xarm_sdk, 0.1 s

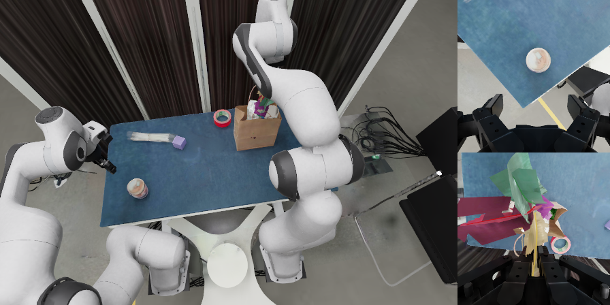R 574 -207 471, 3 -1 -100, -15 99 -1, 4. L 307 427 350, 0 1 -100, -59 -81 0, 82. Camera -133 -22 1202, 47 -3 -88, -9 -100 -2
right.set_servo_cartesian([573.9, -207.5, 470.6, -179.4, 1.6, -171.2])
right.set_gripper_position(41)
left.set_servo_cartesian([307.0, 426.9, 349.7, -179.7, 0.2, -35.9])
left.set_gripper_position(821)

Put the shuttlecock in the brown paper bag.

right.set_servo_cartesian([593.4, -237.5, 470.0, -180.0, 0.6, -176.3])
right.set_gripper_position(2)
left.set_servo_cartesian([306.9, 427.1, 349.4, -179.7, 0.2, -35.9])
left.set_gripper_position(823)
